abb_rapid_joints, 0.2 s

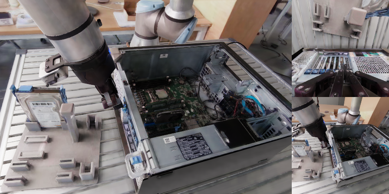R joints 40 -78 100 -97 -77 220, 457 -239 160, -1 34 -94, -100 1 2, 0. Camera 740 -303 492, -63 30 -72, 31 94 12
MoveAbsJ [40.2,-77.8,100.2,-97.4,-76.9,220.1], vmax, fine, tool0;
g_MoveTo 0.4;

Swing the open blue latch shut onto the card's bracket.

MoveAbsJ [40.2,-77.5,101.0,-98.5,-77.0,220.1], vmax, fine, tool0;
g_MoveTo 0.0;
